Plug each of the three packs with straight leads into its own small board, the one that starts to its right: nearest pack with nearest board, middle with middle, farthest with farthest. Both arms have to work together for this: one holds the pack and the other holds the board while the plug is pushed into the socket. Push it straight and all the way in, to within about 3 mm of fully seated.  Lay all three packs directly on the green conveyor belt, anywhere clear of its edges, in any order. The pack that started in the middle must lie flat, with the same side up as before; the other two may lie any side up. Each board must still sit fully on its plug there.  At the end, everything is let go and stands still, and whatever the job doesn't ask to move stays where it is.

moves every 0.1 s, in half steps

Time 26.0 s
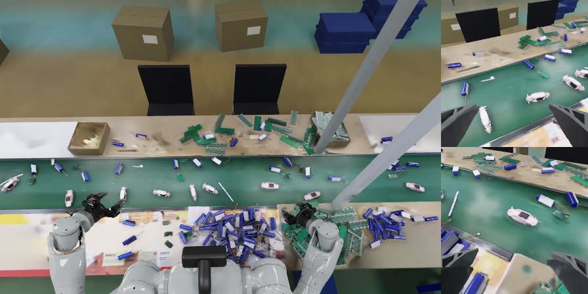C556 R585802366464559572590502543080e571786254 L386767364528557577593503464079e384761243

R500488500500500500495
R500476500500500500495
R500480500500500500494
R500490500500500500494
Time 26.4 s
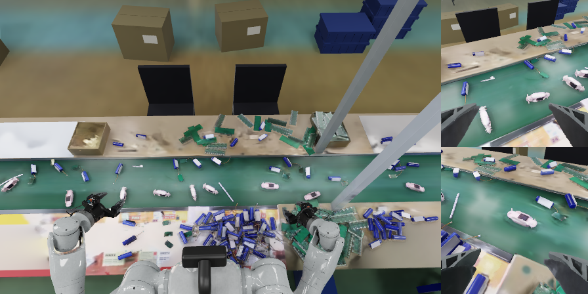C556 R585800366464559572590503543073e572786254 L386767364528557577593503464079e384761243

R498496500500500500494
R500496500502498500494
R500498500502498500494
R500500500500500500494
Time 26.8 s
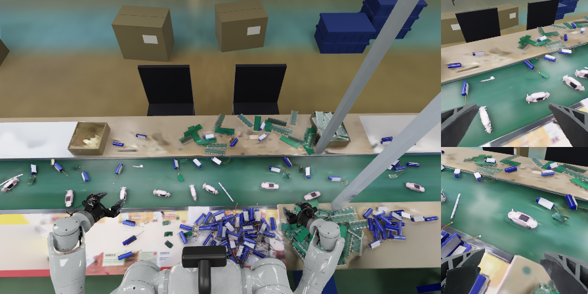C556 R585800366464559572590503543064e572786254 L386767364528557577593503464079e384761243

R500498500500500500494
R500498502500500500494
R500500502500500500494
R500500500500500500494
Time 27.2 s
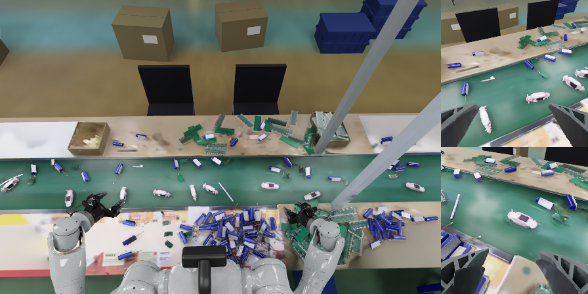C556 R585799366464559572590503543056e572786254 L386767364528557577593503464079e384761243

R500500500500500500494
R500500500500500500494
R500502500500500500494
hold
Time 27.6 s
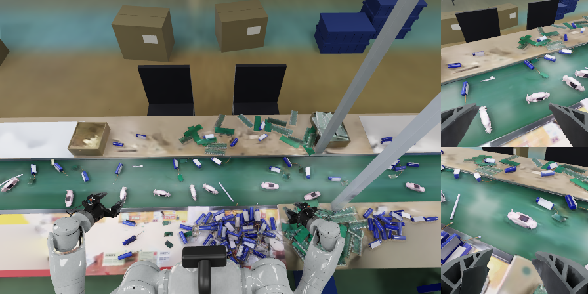C556 R585799366464559572590503543048e572786254 L386767364528557577593503464079e384761243

hold
hold
hold
R494504501e498502500
R479512506498496502500e495504506
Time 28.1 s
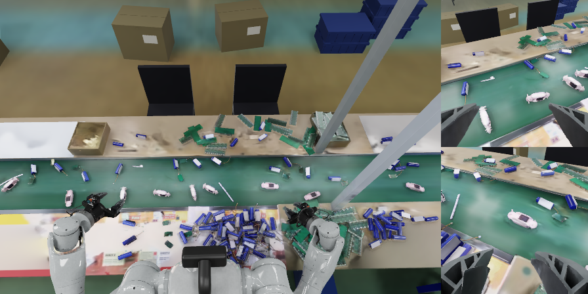C556 R584800366463559572590503543047e572786255 L386767364528557577593503464079e384761243

R457522512495492506500e493508513
R434528520493488509500e488512523
R411536523491484511500e485516531
R389540527489480511500e480518538
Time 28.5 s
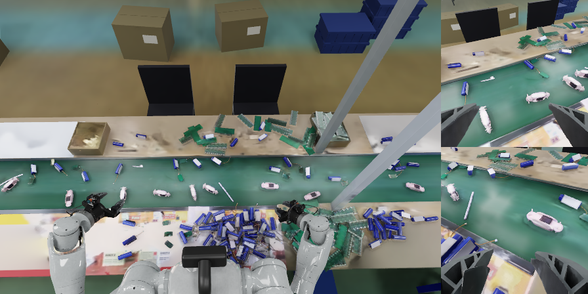C556 R570807370454561565586510551047e570788259 L386767364528557577593503464079e384761243

R367542527489474511500e476520544
R349536525489470511500e473520550
R333532522487468511500e470518555
R322524515489464507500e468518559
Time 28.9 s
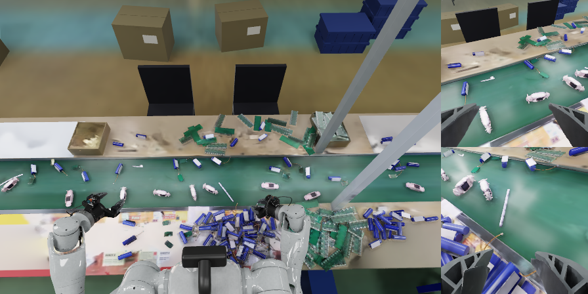C556 R540815374439563548573521566047e564792269 L386767364528557577593503464079e384761243

R313518506489460505500e466514563
R310510495492458501500e465512567
R311502485494456497500e463508569
R314498472497454494500e461504571
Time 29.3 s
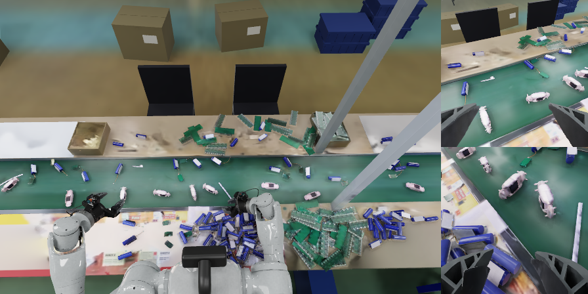C556 R502818372429566524551525582047e557794282 L386767364528557577593503464079e384761243

R323494463499454490500e461498571
R338494454501454486500e461494569
R353494445504456482500e461490567
R371496441508458481500e464488563
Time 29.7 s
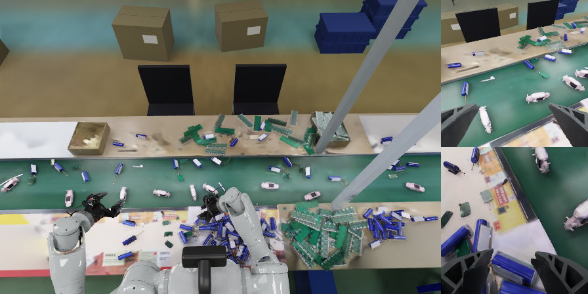C556 R471818362433574503526520594047e550793294 L386767364528557577593503464079e384761243

R389498441510460479500e466484559
R407502443512464477500e468482555
R423506446514466477500e469482549
R438508452514470479500e474482544
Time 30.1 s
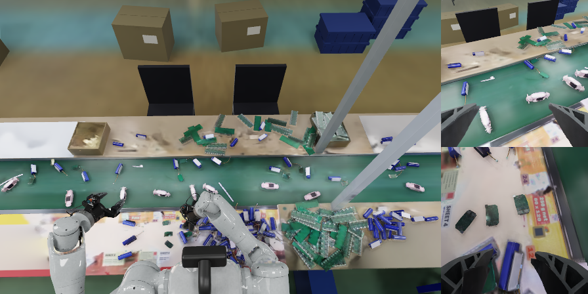C556 R454820351446584495505509599047e543790304 L386767364528557577593503464079e384761243

R454510459514476481500e476482538
R467510467512480483500e481484532
R476510474510484485500e484486525
R484506482509488489500e488490519
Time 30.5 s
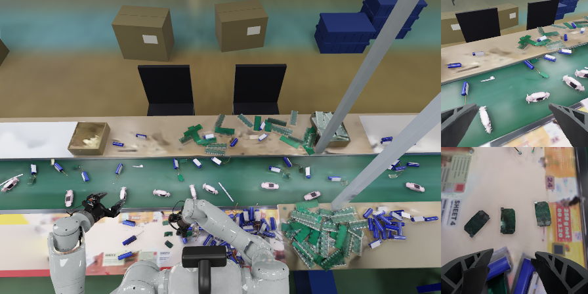C556 R448822345456590496493501600047e540787310 L386767364528557577593503464079e384761243

R491504489505492494500e493494511
R496502496e499496506
hold
hold
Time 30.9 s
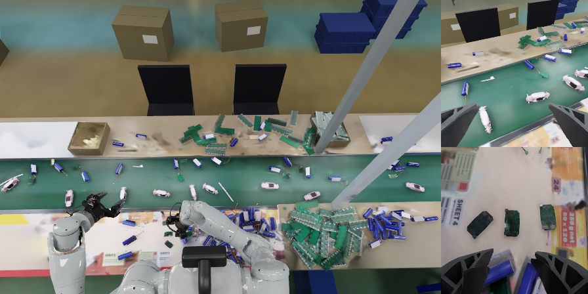C556 R447822343458591496490500600047e539786311 L386767364528557577593503464079e384761243

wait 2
L498510500498502502500e500498498
L496540496495510508500e499492494
L494582483488520515500e495484489
L492624463480528520500e493476485
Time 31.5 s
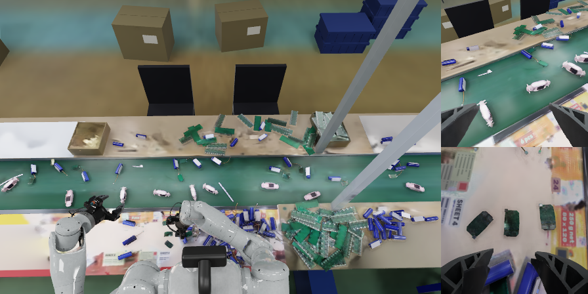C556 R447822343458591496490500600047e539786311 L385777362530563571589509455079e383759242

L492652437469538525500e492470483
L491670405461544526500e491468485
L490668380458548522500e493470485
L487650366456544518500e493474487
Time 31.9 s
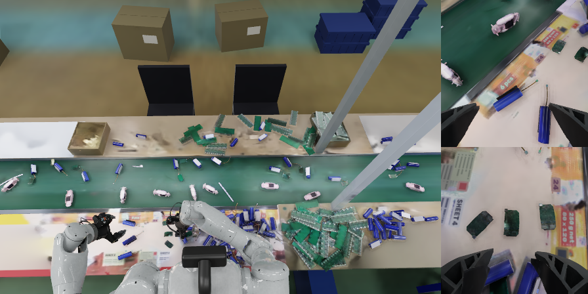C556 R447822344458591496490500600047e539786311 L383809342535584542567509426079e382753239

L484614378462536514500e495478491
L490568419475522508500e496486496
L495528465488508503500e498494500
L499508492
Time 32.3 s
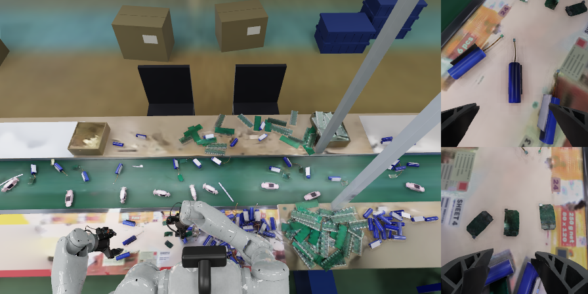C556 R447822344458591496490500600047e539786311 L381821329535591524556500417079e381751238

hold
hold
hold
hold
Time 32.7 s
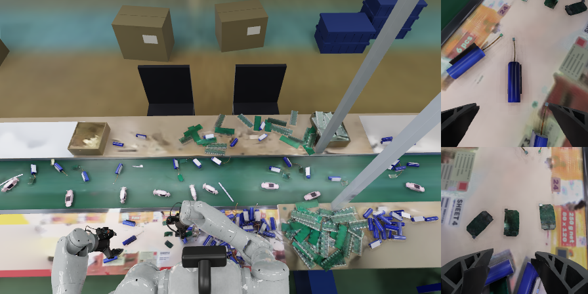C556 R447822344458591496490500600047e539786311 L381821328535591524556500417079e381751238

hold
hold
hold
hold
